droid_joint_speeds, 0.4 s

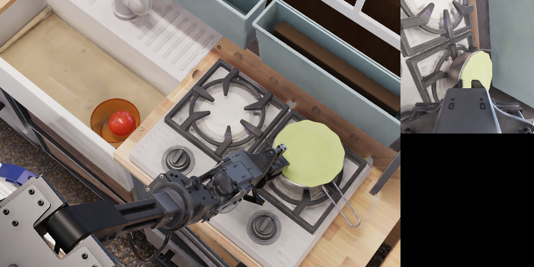R joints -9 -2 58 5 -21 -91, 302 -56 70, 78 -17 -60, 58 -14 80, 13. Camera 10 -164 848, 31 25 -92, 63 -78 0

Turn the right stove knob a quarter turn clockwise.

[-0.01, -0.09, 0.06, -0.03, 0.05, 0.02, 0.77]
